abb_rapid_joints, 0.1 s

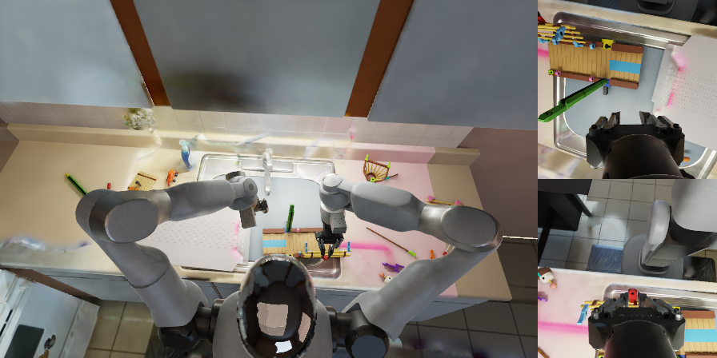R joints -112 -53 74 117 32 42 -73, 258 -175 151, -37 -3 -93, -9 100 0, 17. L joints 90 73 -58 -122 -29 -13 31, 393 65 185, 24 -18 -95, -19 95 -23, 36. Camera -95 11 1228, 52 3 -85, 6 -100 1
T_ROB_R: MoveAbsJ [-111.6,-53.2,73.9,116.9,32.4,42.3,-73.1], vmax, fine, tool0;
T_ROB_R: g_MoveTo 16.9;
T_ROB_L: MoveAbsJ [89.6,73.1,-57.9,-122.2,-29.2,-13.0,31.0], vmax, fine, tool0;
T_ROB_L: g_MoveTo 35.9;

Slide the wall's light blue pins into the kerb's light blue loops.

T_ROB_R: g_MoveTo 0.0;
T_ROB_L: MoveAbsJ [89.6,72.0,-58.7,-123.2,-37.3,-7.1,33.3], vmax, fine, tool0;
T_ROB_L: g_MoveTo 37.1;
